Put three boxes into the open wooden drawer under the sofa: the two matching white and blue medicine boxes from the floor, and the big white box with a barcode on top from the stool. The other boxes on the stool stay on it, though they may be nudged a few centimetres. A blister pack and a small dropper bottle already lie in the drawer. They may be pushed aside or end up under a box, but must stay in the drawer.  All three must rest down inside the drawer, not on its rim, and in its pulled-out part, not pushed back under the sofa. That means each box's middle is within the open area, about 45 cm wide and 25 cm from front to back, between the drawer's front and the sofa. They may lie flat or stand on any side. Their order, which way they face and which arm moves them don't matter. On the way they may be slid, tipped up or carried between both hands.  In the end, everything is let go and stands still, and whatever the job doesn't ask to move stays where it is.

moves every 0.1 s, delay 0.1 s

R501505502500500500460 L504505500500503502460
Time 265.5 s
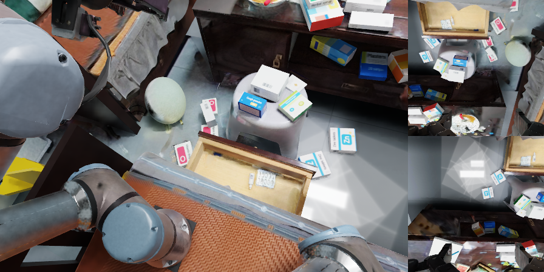C564 R604584294518588545408500538088 L462583354519588544408501538088

R501510504500499501460 L507510500501505503460
R503526511499498502460 L518526500501513508460
R504540516498497503490 L528540500502521512490
R506559524497495504460 L542558500503531517460
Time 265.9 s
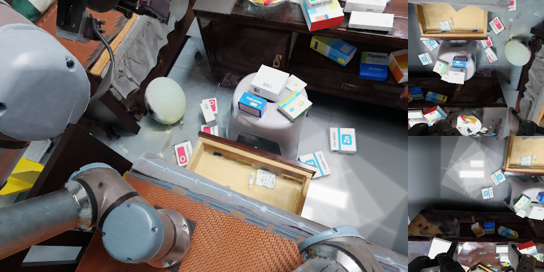C564 R605586295517588545407499538064 L464586354519588544410498543066

R508574530496494506460 L553573500504539521460
R508585533496494506460 L560584500504544524460
R508592536496493507460 L565591500504548525460
R508596536495493507468 L567595500504550525465
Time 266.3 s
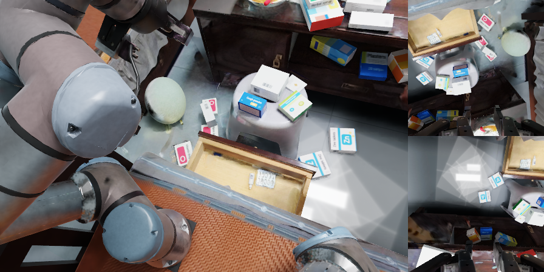C564 R607602301512590543406496534025 L475602354517590541427483567028

R508597536495493507483 L569596501503552525480
R507598535495493507492 L569597501503552525492
R507598535495493507493 L570597502502553524493
R507599534495493507500 L569597502502553523500
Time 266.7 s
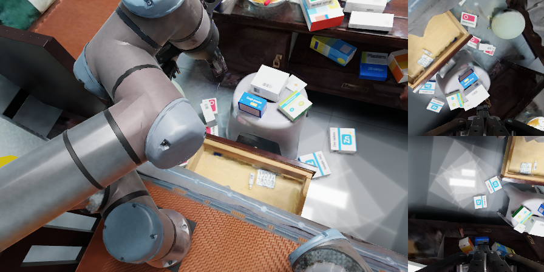C564 R609625310504592540404492528000 L492625355514592537467469589001

R507599534495493507500 L569598502502553522500
R506599533495494507500 L568598502501553521500
R506600533495494507500 L568599501501553521500
R506600533495494507500 L567599501500553520500
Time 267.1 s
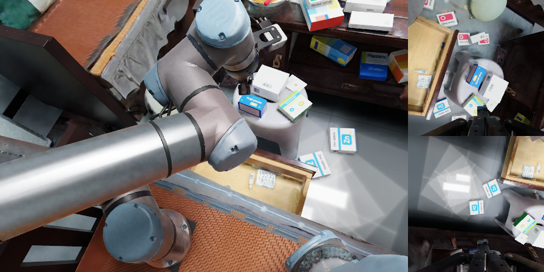C564 R611649319496593536404487523000 L509648355512594533514466593001

R506601533495494507500 L566600500500553519500
R506601533494494507500 L566600500500552518500
R507601533494494507500 L567600501500552517500
R507600533495494507500 L567600501499552516500
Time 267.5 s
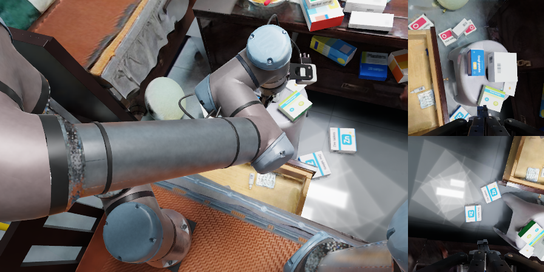C564 R613673326489594531403482519000 L525672356510596528558472577001

R507600532495494506500 L567600502499553515500
R507601531495494506500 L567601502499551513500
R506601531495494506500 L566601503498550512500
R506602530494495506500 L564603503498545510500
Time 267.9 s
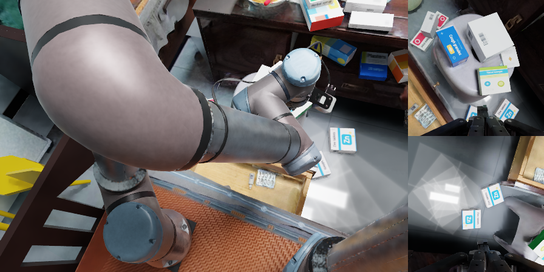C564 R615697334482595526404478516000 L541696356508597523588482544001

R505603529494495506500 L563604503497540509500
R505604528494496506500 L560605503496533507500
R505605528494496506500 L559606503496527505500
R505605528495497507500 L557607503495523504500
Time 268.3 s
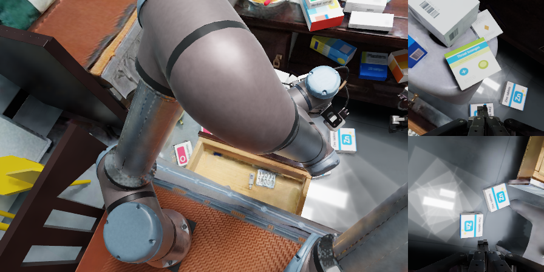C564 R616722341476595521404474513000 L556720357508598518599490512001

R504605527495497507500 L556607503495520503500
R504604527495498506500 L553606504495518502500
R504603526495498506500 L551604504496516502500
R505599524496499505500 L544600506496513501500
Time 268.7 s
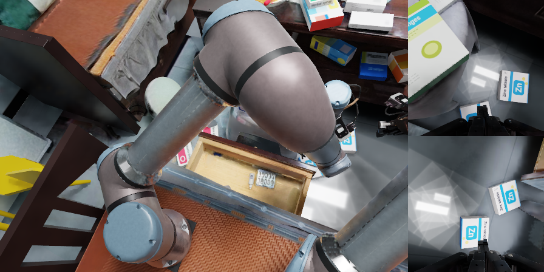C564 R618747348471594516406469512000 L570746358507599513600493495001

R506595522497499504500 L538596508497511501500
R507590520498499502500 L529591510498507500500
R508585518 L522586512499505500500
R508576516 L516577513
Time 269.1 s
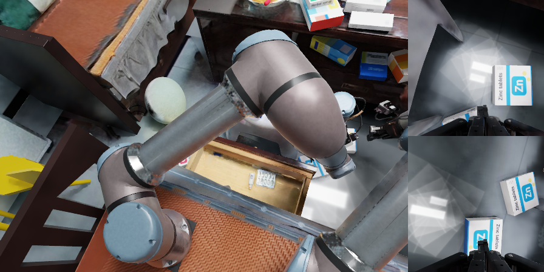C564 R620770353468594513407466512000 L580769360508599509599494486001

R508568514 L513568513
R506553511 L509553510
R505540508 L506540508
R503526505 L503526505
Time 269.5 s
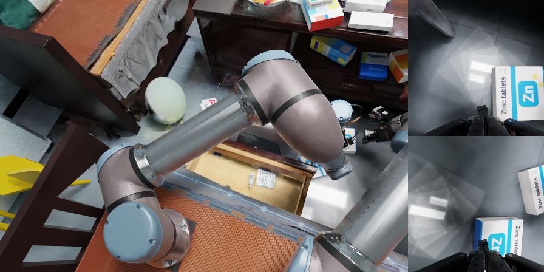C564 R622786357467594512407466512000 L584785363508599509598493484001

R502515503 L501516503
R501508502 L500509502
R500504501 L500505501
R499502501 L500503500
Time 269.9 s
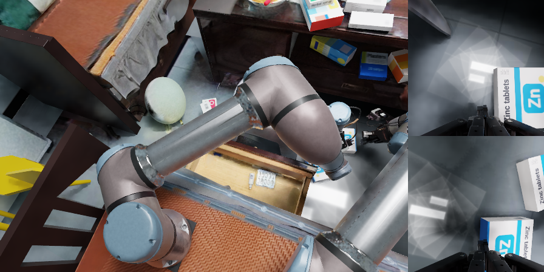C564 R622791358467594512407466512000 L584790364508599509598493484001

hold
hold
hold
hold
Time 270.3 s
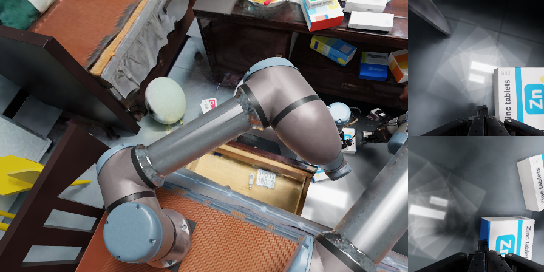C564 R622791358467594512407466512000 L584791364508599509598494484001

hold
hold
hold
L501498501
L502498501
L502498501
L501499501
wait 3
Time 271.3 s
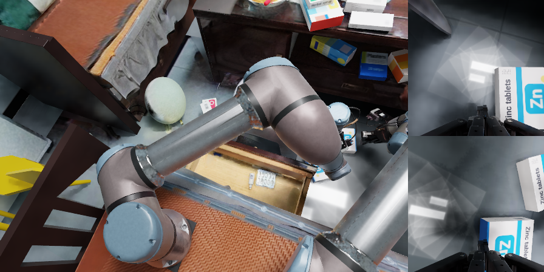C564 R622791358467594512407466512000 L584791364508599509598494484001

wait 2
R503503501 L502502501
R505506502 L503505502
R507514504 L504513503
R508522504 L504522504
R505529504 L502531503
R502533504 L502534503
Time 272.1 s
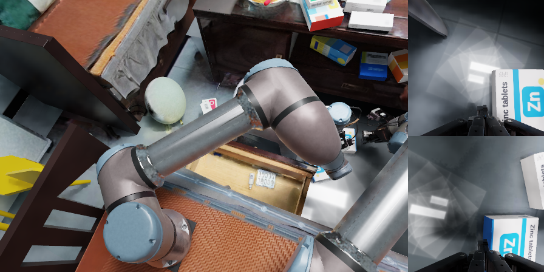C564 R624793359468594513407466512000 L586792365509599509598493484001

R496529503 L505531501
R491524503 L508526500
R486517502 L510518498
R484511502 L512513497
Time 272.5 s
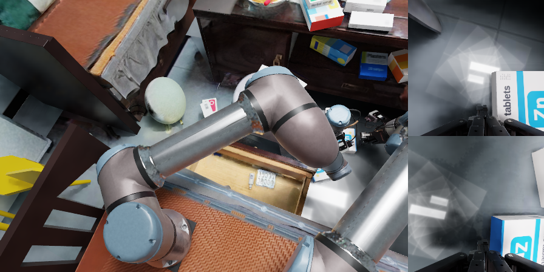C564 R624800360468594512407466512000 L588799366509599509598493484001

R486507502 L510508496
R488504501 L508506496
R491503500 L504505497
R493503499 L502504497
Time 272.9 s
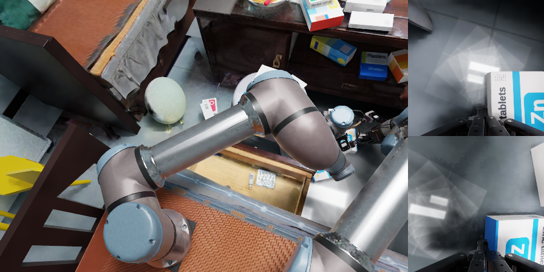C564 R621801361468594513407466512000 L591801366509599509598493484001

R493497497 L500497496
R493491497 L500491495
R489474492498500502500 L496474491498500499500
R487459488 L494457487498501498500
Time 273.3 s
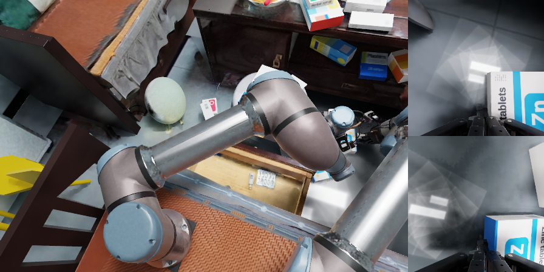C564 R620801361468594512407467512000 L590801365508599509599494484000

R480439479497501503500 L488437479496501495500
R473424471496502504500 L481423471494502492500
R468415465494502504500 L476413465492503490500
R464410461494502505500 L472408462491503489500
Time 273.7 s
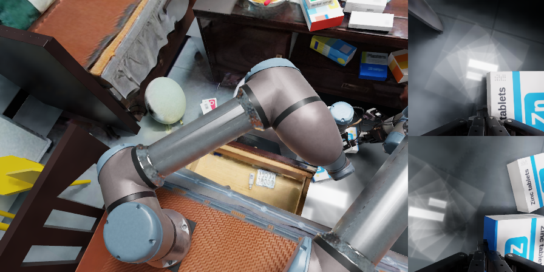C564 R617787357467594511407465513000 L587788361511599506598491483000

R467423465494502504500 L475420466492503490500
R471436470495501504500 L479434472493502492500
R479458479497501503500 L486455480496501494500
R486475487498500502500 L492472488497501496500
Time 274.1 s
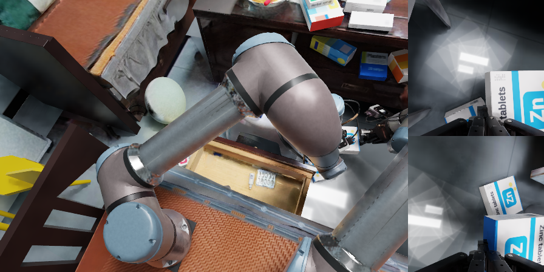C564 R610768349464593507408463516000 L580768353518598499597482482000

R491487493 L497484493
R494494496 L500492496
R495498498 L501495498
R496500498 L502497498
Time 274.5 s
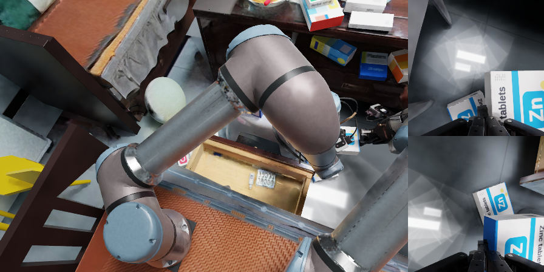C564 R608763347463593506409463517000 L579764351520598497596480482000

R496500499 L502498498
R496501499 L502498499
R496501499 L502499499
R496501499 L502499499
R497501499 L502499499
R497501499 L502499499
R497501499 L502499499
R497501499 L502499499
R497501499 L502499499
R490495496499501500500 L495493496
R482489493 L489488494498501498500
R463474485496503498500 L470472487496503496500
R447460478494505497500 L453459481493505495500
